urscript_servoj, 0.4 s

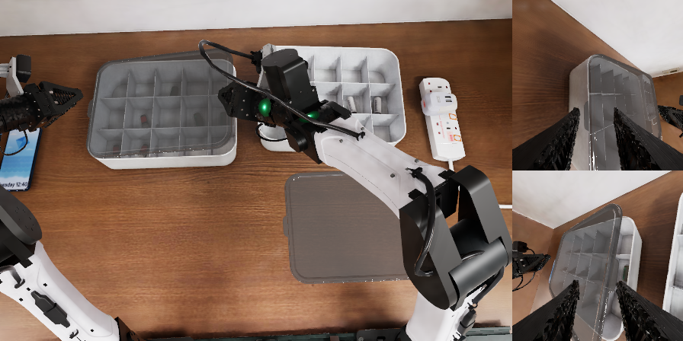R joints 29 114 81 -2 -17 41, 468 62 150, 55 63 -55, 17 -73 -66, 43. L joints 31 132 108 -47 56 9, 498 391 122, 58 -62 -53, -7 -69 72, 43. Camera 66 24 793, 36 0 -93, -4 -100 -1
servoj([0.4995, 1.9938, 1.4114, -0.0427, -0.2928, 0.7073]) # right
rq_move(138) # right
servoj([0.5419, 2.3101, 1.8860, -0.8131, 0.9818, 0.1596]) # left
rq_move(139) # left

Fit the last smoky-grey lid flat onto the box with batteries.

servoj([0.4195, 1.8781, 1.3763, -0.1601, -0.2656, 0.6713]) # right
rq_move(137) # right
servoj([0.5222, 2.1547, 1.7984, -0.8515, 0.9623, 0.1702]) # left
rq_move(135) # left
